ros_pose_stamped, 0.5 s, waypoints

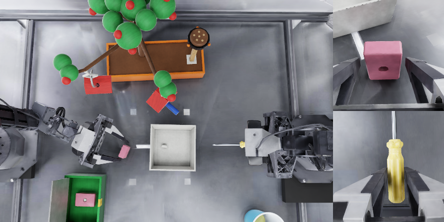R 8 -249 161, -1 28 -96, 100 1 0, 18. L -8 115 36, -33 -84 -44, -93 37 -1, 51. Camera -6 -5 883, 14 -2 -99, 0 -100 2
right_pose: {position: {x: 0.0084, y: -0.2493, z: 0.1611}, orientation: {x: -0.696, y: -0.705, z: -0.098, w: 0.101}}
right_gripper: {position: 0.0178}
left_pose: {position: {x: -0.0081, y: 0.1147, z: 0.0362}, orientation: {x: 0.472, y: -0.705, z: 0.301, w: 0.436}}
left_gripper: {position: 0.0509}

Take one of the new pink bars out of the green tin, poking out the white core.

right_pose: {position: {x: 0.0085, y: -0.2492, z: 0.1611}, orientation: {x: -0.696, y: -0.704, z: -0.098, w: 0.101}}
right_gripper: {position: 0.0032}
left_pose: {position: {x: 0.0026, y: 0.1322, z: 0.1100}, orientation: {x: 0.492, y: -0.713, z: 0.308, w: 0.393}}
left_gripper: {position: 0.0522}
